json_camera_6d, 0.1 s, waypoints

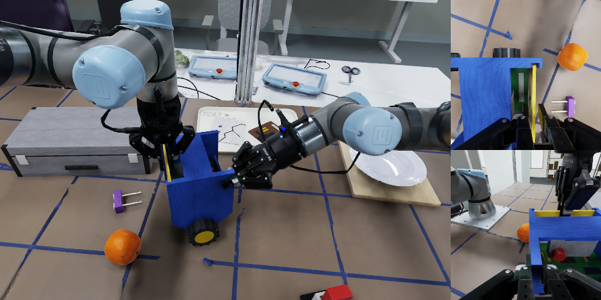R 1 66 632, -87 49 9, -28 -63 72, 13. L -130 29 650, -4 76 65, -96 15 -22, 18. Camera 642, 4 -76 -65
{"right": {"position": [0.001, 0.066, 0.632], "rotation": [-0.407, -0.604, -0.685, -0.280, -0.631, 0.723], "gripper": 0.013}, "left": {"position": [-0.130, 0.029, 0.650], "rotation": [0.264, 0.636, -0.725, -0.964, 0.147, -0.223], "gripper": 0.018}}

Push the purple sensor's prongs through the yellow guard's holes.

{"right": {"position": [0.002, 0.067, 0.632], "rotation": [-0.408, -0.604, -0.685, -0.281, -0.630, 0.724], "gripper": 0.000}, "left": {"position": [-0.129, -0.017, 0.609], "rotation": [0.267, 0.639, -0.722, -0.963, 0.142, -0.230], "gripper": 0.018}}
